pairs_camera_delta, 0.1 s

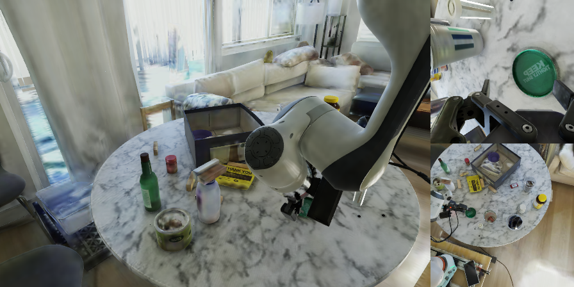R 239 134 687, 48 37 79, -45 88 -15, 88. Camera 497, -2 -89 -46

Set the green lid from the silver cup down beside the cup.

position x=+1 y=+0 z=-1 rotation rx=-0.2 ry=+0.0 rz=+0.0
